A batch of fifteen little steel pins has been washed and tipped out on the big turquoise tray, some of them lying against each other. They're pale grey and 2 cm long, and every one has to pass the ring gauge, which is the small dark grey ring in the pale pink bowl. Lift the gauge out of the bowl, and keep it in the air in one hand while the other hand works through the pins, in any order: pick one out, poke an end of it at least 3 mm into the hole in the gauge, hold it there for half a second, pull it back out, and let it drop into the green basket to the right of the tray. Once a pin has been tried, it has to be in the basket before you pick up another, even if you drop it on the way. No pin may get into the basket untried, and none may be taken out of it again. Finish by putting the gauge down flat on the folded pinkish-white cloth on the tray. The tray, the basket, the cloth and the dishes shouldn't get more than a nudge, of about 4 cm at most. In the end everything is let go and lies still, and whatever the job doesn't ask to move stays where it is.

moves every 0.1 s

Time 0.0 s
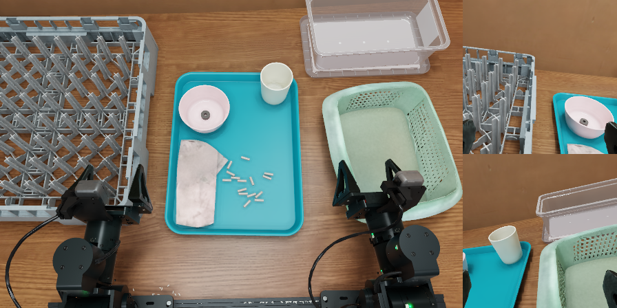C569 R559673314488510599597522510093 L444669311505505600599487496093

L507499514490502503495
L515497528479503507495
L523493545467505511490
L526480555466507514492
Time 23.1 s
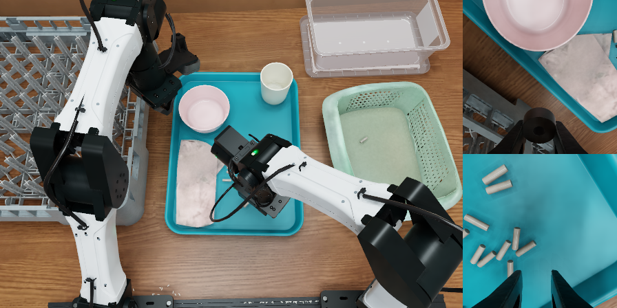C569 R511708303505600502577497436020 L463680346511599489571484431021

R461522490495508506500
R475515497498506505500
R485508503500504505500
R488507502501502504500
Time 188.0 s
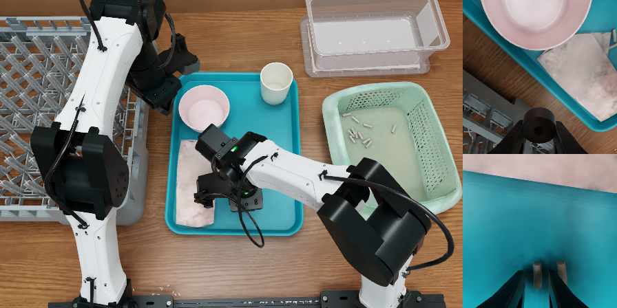C569 R503714308500600501489499599017 L463681346511599488571483432021

R500484507504499504500
R500486506504499503500
R500491503502500502500
R500497501
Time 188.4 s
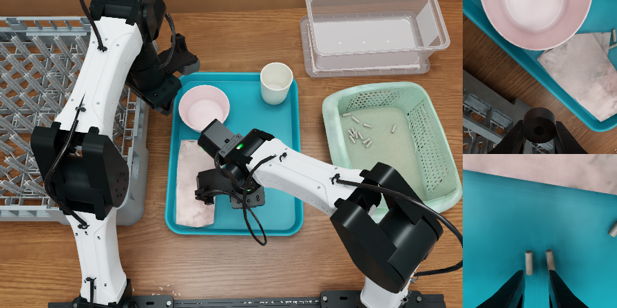C569 R503710310496600504487496599017 L463681346511599488571483432021

hold
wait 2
R503502499
R505504499499502499500
R506507498498502498500
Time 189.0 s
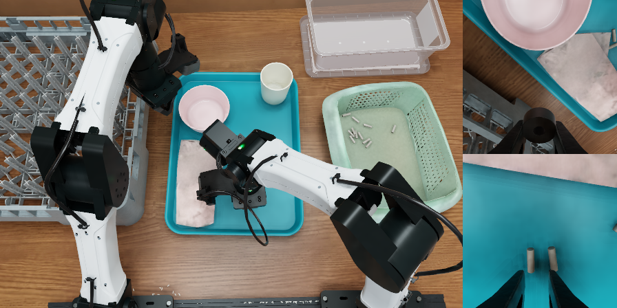C569 R504711309497600503488496599017 L463681346511599488571483432021

R505509498498502498500
R505512496497501497500
R505514496497501496500
R504515496496501496500
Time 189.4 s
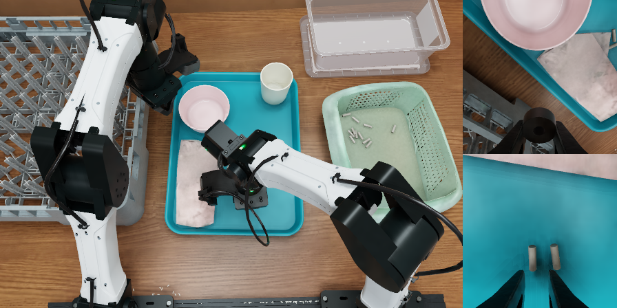C569 R505712309498600503488497599017 L463681346511599488571483432021

R505517496496501496500
R504516496496501496500
R504514496497501496500
R503513497497501497500
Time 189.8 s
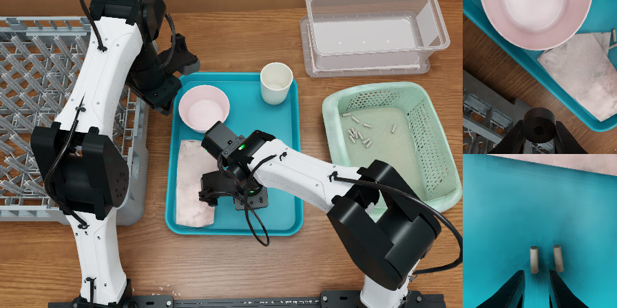C569 R505713309499600502488498599017 L463681346511599488571483432021

R503512497497501497500
R503512497497501497500
R503512497497501497500
R502510498498501497500
R501505499
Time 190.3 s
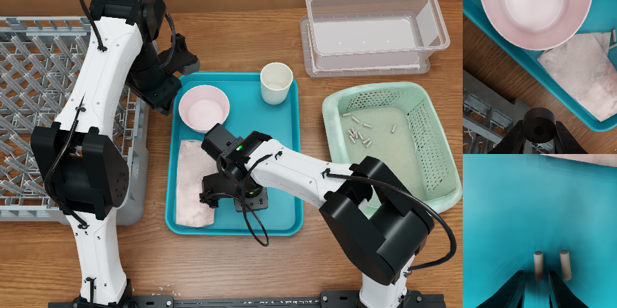C569 R506715308501600500489500599017 L463681346511599488571483432021

hold
hold
hold
R500501500500500500483
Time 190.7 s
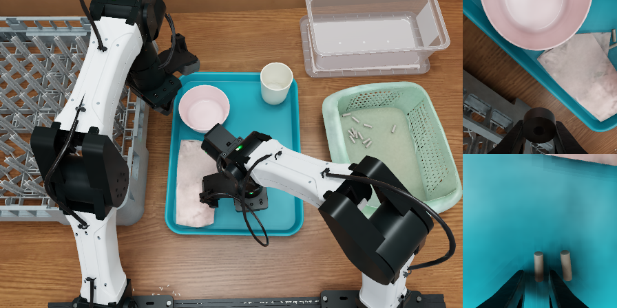C569 R506716308501600500489500599010 L463681346511599488571483432021

R500501500500500500483
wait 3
R499496500500500501496
R498492501501500502496
R495485503503500504496
R493477505506500506496
R492464507507501508496
R491451509508503510496
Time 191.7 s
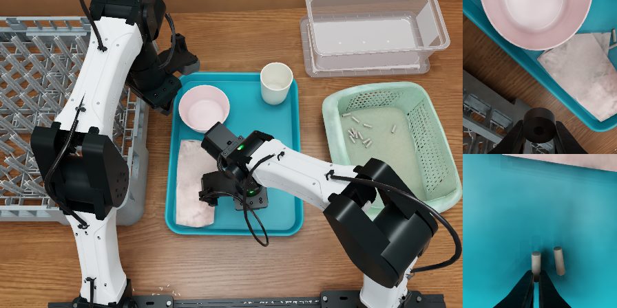C569 R505713309499600502490498599004 L463681346511599488571483432021

R482451519515511519496
R473456529522519529496
R473464531522524535496
R481473524517525535496
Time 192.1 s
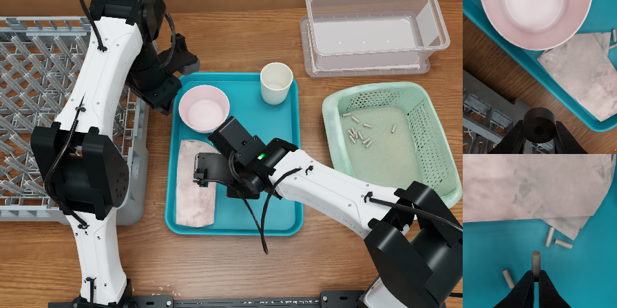C569 R496702319472591529511473596004 L463681346511599488571483432021

R482477522513524536496
R482478521511523538496
R482476522509521541496
R482477521507519542496
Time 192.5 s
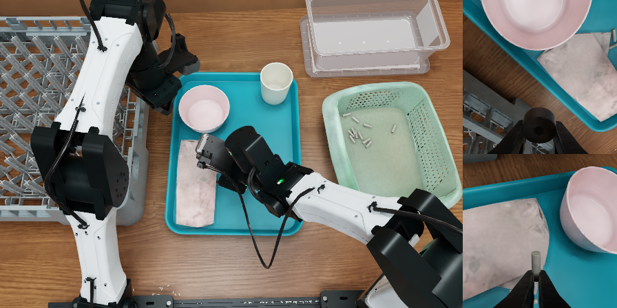C569 R488697329445564554545468583004 L463681346511599488571483432021

R481479521505516543496
R481489521502513543496
R475501524499509538496
R467504528497506534496
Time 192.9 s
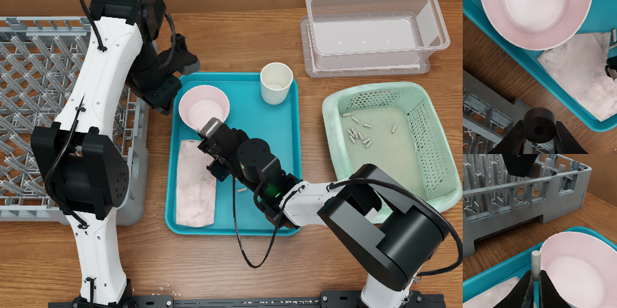C569 R480693338431527567567487573004 L463681346511599488571483432021

R458502529496503522496
R451491529498501514496
R459476519501500509496
R470472509502500506496
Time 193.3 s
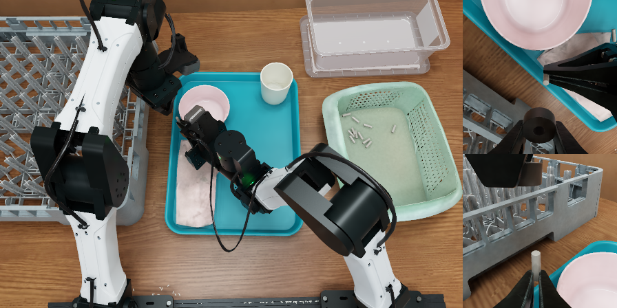C569 R467695345429521567568499573004 L463681346511599488571483432021

R485477504502501504496
R491480504503502504496
R494481504503502504496
R493481504503501504496
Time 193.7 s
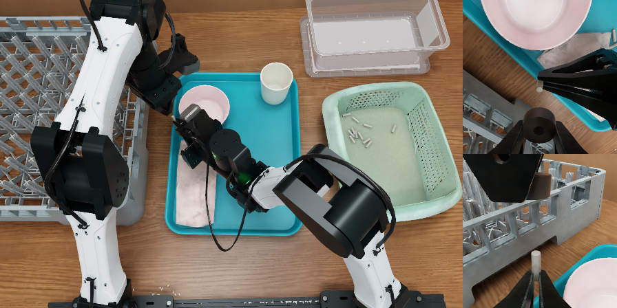C569 R466695345429522567569500573004 L463681346511599488571483432021

R493482503503501504496
R493482503503501503496
R495484502503501503496
R497487502502500502496
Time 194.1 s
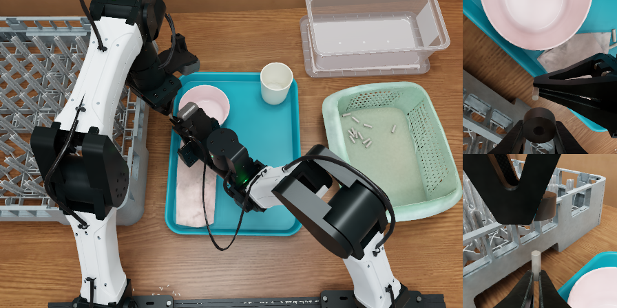C569 R465693346429519568569500572004 L463681346511599488571483432021

R499490502
R499491501
R500492501
R500493500
R500493500
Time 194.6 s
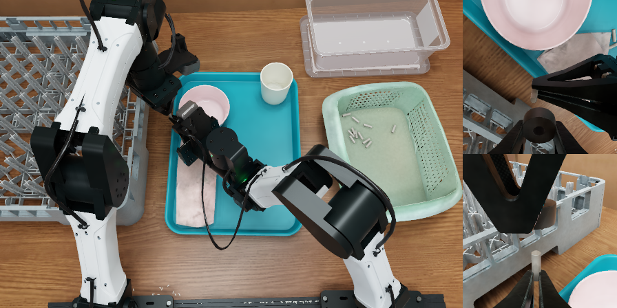C569 R464692346429519568569500572004 L463681346511599488571483432021

R500494500
R500496500
hold
hold
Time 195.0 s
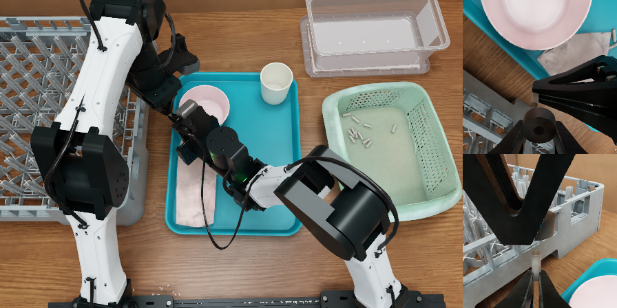C569 R464690346429518568569500572004 L463681346511599488571483432021

hold
R502499500500500499496
R503498500501500497496
R503495500501500497496
R503493499502500497496
